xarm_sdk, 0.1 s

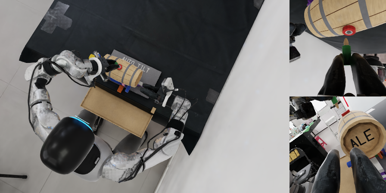R 307 -60 148, -6 100 -6, 83 2 -56, 15. L 316 73 217, 57 -43 -70, 48 87 -14, 11. Camera 101 -177 1220, 16 9 -98, 49 -87 0
right.set_servo_cartesian([306.8, -60.1, 148.0, -96.2, -56.0, 8.8])
right.set_gripper_position(168)
left.set_servo_cartesian([316.4, 72.9, 217.0, -169.0, 44.6, 158.8])
left.set_gripper_position(121)

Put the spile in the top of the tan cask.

right.set_gripper_position(164)
left.set_servo_cartesian([320.6, 70.2, 213.2, -176.0, 45.9, 154.7])
left.set_gripper_position(0)
